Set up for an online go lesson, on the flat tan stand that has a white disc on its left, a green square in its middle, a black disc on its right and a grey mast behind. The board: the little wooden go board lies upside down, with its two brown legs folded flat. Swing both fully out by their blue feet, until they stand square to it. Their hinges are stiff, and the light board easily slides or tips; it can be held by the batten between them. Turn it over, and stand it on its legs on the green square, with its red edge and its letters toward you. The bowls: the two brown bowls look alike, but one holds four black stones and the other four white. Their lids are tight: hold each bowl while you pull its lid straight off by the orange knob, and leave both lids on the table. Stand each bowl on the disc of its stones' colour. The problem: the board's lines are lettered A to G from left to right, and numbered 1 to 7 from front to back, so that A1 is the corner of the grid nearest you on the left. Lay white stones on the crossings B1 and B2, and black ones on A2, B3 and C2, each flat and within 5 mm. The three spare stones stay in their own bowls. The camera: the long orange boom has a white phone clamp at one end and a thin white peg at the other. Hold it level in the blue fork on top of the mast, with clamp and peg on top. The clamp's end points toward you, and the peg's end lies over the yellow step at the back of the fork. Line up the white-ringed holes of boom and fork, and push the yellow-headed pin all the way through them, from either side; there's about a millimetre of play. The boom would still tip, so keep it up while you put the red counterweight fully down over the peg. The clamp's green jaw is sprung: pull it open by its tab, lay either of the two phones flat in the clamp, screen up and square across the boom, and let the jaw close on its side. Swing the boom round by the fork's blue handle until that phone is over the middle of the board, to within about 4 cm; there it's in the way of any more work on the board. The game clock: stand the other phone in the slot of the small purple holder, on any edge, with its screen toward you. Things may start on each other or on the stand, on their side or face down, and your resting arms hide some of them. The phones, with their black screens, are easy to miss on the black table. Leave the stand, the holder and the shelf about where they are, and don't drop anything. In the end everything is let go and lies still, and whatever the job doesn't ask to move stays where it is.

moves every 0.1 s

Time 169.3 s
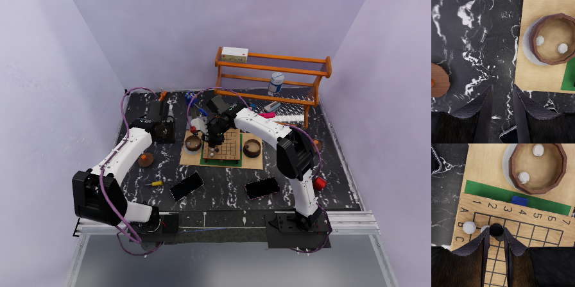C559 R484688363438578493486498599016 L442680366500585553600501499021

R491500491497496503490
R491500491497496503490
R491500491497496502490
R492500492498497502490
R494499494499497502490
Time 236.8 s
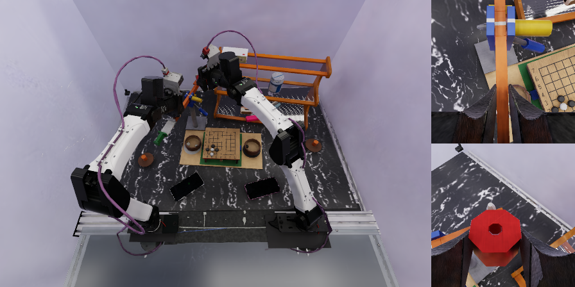C559 R477644422431524568571505571050 L459652389535555575592497460012

R481444515522499516490
R484444513522500516490
R486445511522500515490
R488445510521501515490
R487445510521501515490
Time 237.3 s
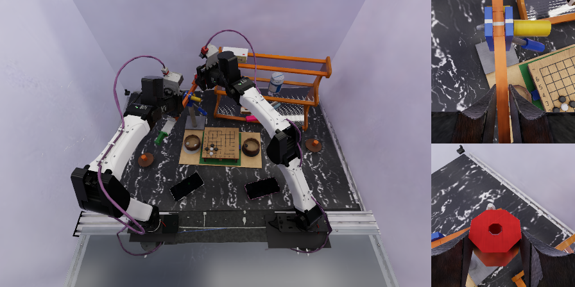C559 R476643423430523567570505571050 L458652390534555576592498460012

R487445510521501515490 L501501498
R487445510521501515490 L501501498
R488445510521501515490 L501501498
R488445510522501515490 L501501498
R487445510521500515490 L501501498
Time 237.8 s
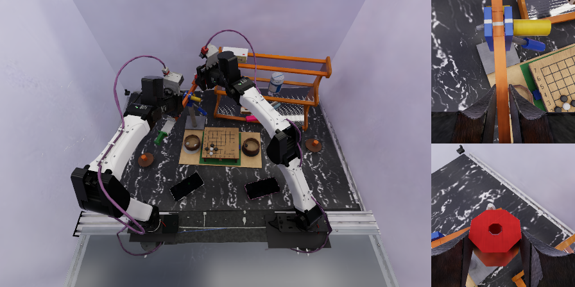C559 R476643423430523567570505571050 L458652390534555576591500459012

R487445510521500515490 L501501498
R487445510521500515490 L501501498
R487445510522500515490 L501501499
R500500500500500500490 L501501499
L501500499
L501500499
R498496502 L502501498498499497490
R497496503503500502490 L503501499498499496490
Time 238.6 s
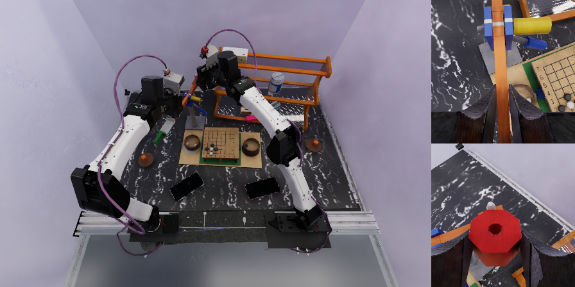C559 R477644423431526567570505571050 L458651390534556576591503458012

R497496503503500502490 L503501499498499496490
R497496503503500502490 L503501499498499496490
R497496503503500502490 L503501499499499496490
R497496503503500502490 L502501499499499497490
R497496503503500502490 L502501499499499497490
R497496502503500502490 L502501499
R498496502
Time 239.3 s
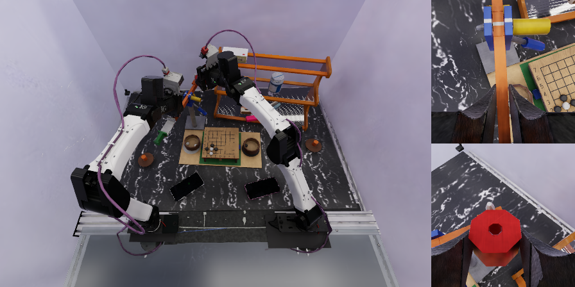C559 R476644423430524567570505571050 L458651389534556576592499460012

R499497501
R500497500
R500497500
R500497500
R500497500
R500497500
R500497500
R500497500
R500497500
R500497500
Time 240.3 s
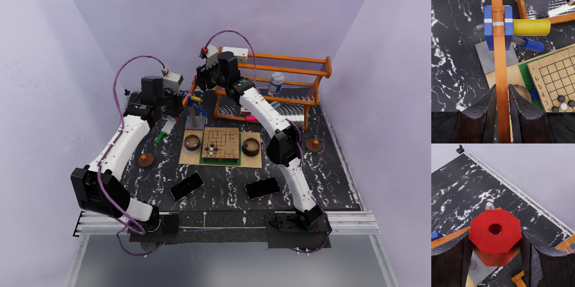C559 R476644423430523568570505571050 L458651389534555576592498461012

R500497500
R502489498501500501490
R503480496503500502490
R505471493504500503490
R506463491505500503490
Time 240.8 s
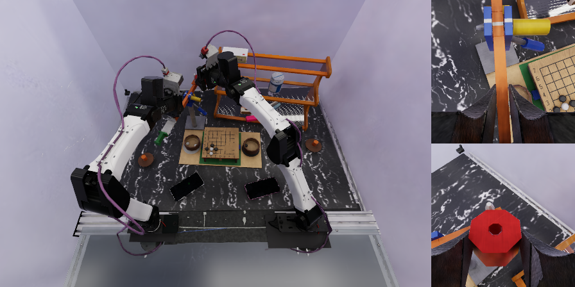C559 R476644423430523568570505571050 L458652389534555576591499460013

R507454489507500504490
R508445487508500505490
R508434486511500507490
R508423485514500509490
R508424485514500509490
